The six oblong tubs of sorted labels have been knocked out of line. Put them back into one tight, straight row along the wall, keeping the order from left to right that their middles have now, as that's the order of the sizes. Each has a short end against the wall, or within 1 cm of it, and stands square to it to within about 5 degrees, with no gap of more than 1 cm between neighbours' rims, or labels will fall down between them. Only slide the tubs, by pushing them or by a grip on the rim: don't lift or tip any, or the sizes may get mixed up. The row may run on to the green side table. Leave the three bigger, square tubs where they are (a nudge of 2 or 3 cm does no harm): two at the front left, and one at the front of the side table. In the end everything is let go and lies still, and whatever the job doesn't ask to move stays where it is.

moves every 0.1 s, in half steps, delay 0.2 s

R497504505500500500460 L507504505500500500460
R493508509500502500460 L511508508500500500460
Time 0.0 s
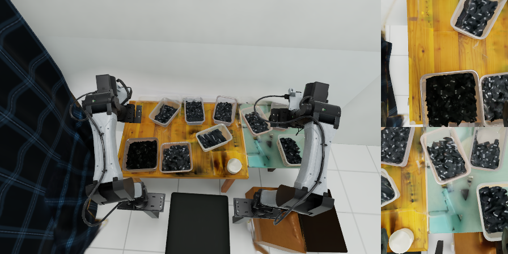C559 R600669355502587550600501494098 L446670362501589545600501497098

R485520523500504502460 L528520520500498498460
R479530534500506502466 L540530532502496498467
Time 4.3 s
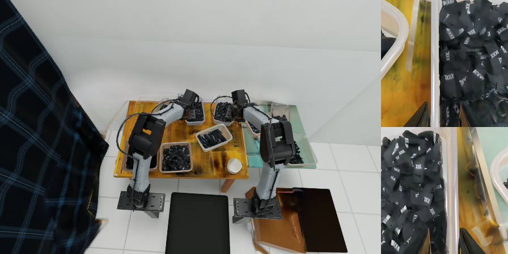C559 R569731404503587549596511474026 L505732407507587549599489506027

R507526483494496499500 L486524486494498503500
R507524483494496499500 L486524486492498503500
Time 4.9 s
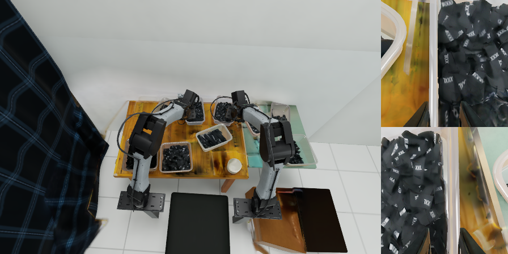C559 R569733404503587550596512474026 L505733407507587550599489506027

R503508493 L498504498
R501502496
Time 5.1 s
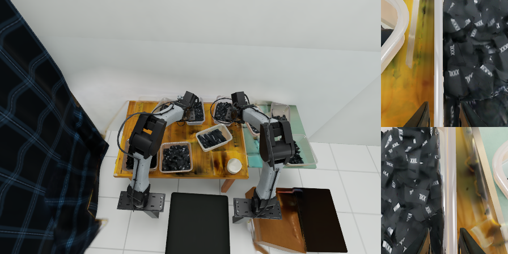C559 R569734402504588548596510474026 L504735405506588548599490506027

hold
hold
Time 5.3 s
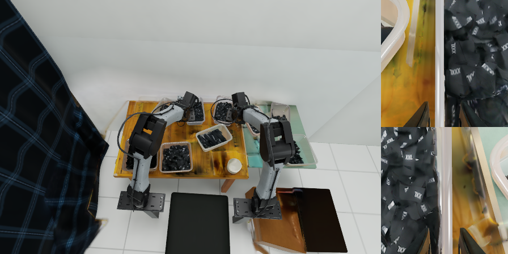C559 R570735402503588548596510475026 L504735405506588548599490506027

hold
hold
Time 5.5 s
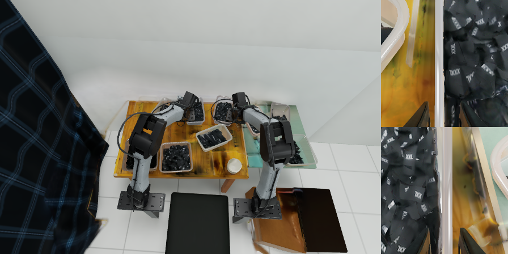C559 R570735402503588547596510475026 L504735405506588548599490506027

hold
R500498500500502500474 L500500500500500500473
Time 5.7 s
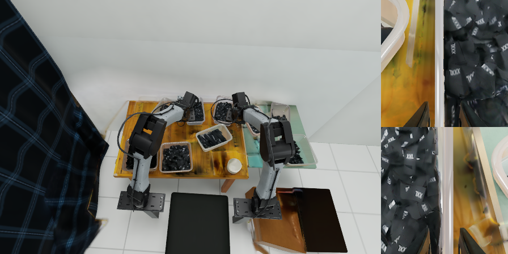C559 R570735402503588547596511475026 L504735405506588548599490506027

R500498500500502500474 L500500500500500500473
R500498500500502500491 L500500500500500500491
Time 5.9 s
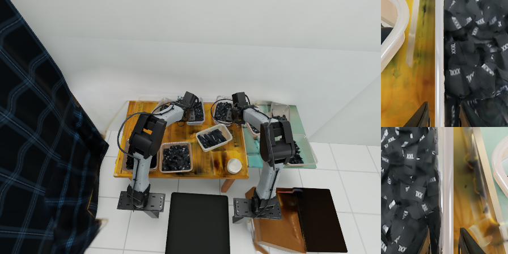C559 R570735402502588547596511475018 L504735405506588548599490506018

hold
hold
